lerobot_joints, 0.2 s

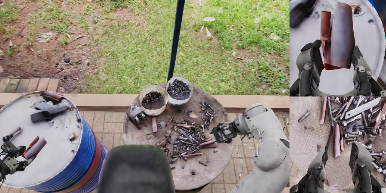R joints 47 -52 -96 -74 -71 -36 -70, 382 -362 80, -16 59 -79, 95 32 5, 43. L joints 57 28 -10 -97 33 -32 40, 284 527 109, 69 -43 -59, -58 -81 -8, 53. Camera 64 -34 1136, 46 2 -89, 2 -100 -1
{"right_j1.pos": 46.5, "right_j2.pos": -52.3, "right_j3.pos": -95.7, "right_j4.pos": -73.6, "right_j5.pos": -70.8, "right_j6.pos": -35.6, "right_j7.pos": -70.0, "right_grip.pos": 36, "left_j1.pos": 57.1, "left_j2.pos": 27.5, "left_j3.pos": -9.5, "left_j4.pos": -96.8, "left_j5.pos": 33.3, "left_j6.pos": -32.4, "left_j7.pos": 40.3, "left_grip.pos": 44}

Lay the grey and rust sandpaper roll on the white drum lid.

{"right_j1.pos": 46.5, "right_j2.pos": -52.2, "right_j3.pos": -95.9, "right_j4.pos": -73.8, "right_j5.pos": -70.9, "right_j6.pos": -35.7, "right_j7.pos": -69.8, "right_grip.pos": 36, "left_j1.pos": 57.8, "left_j2.pos": 25.7, "left_j3.pos": -4.8, "left_j4.pos": -88.5, "left_j5.pos": 28.9, "left_j6.pos": -32.8, "left_j7.pos": 42.7, "left_grip.pos": 11}
